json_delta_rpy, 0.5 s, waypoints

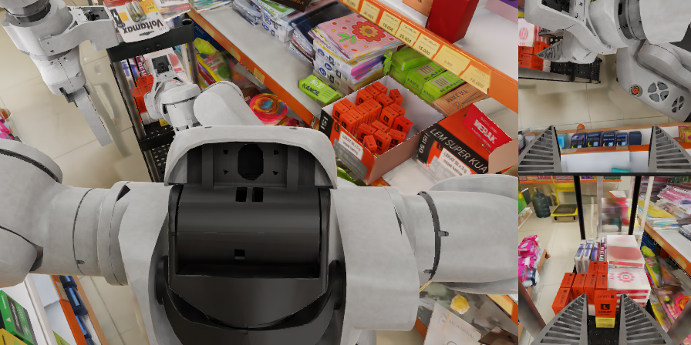R 586 261 166, 76 37 -54, 44 -90 0, 41. L 358 317 307, 16 1 -99, -86 -50 -14, 119. Camera -203 -15 840, 63 3 -78, 3 -100 -2

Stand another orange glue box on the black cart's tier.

{"right": {"position": {"x": -64.3, "y": -41.8, "z": 21.0}, "rotation": {"roll": 0.0, "pitch": 0.4, "yaw": 0.1}, "grip": 0.36}, "left": {"position": {"x": 0.1, "y": 0.0, "z": 0.0}, "rotation": {"roll": 0.0, "pitch": -0.1, "yaw": -0.1}}}
